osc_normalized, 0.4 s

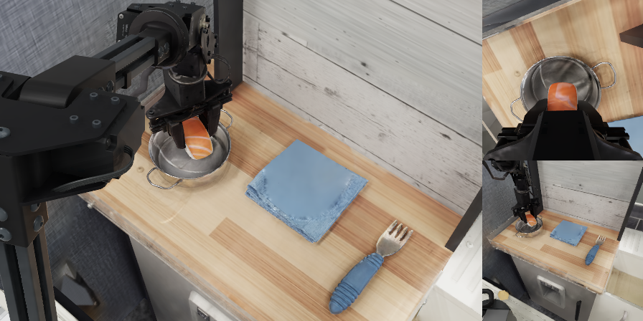R 306 148 62, -3 -1 -100, 94 -34 -3, 29. Camera 21 -163 608, 44 36 -82, 64 -77 0

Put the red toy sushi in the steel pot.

[-0.004, 0.003, 0.003, 0.000, 0.000, 0.000, 1.00]
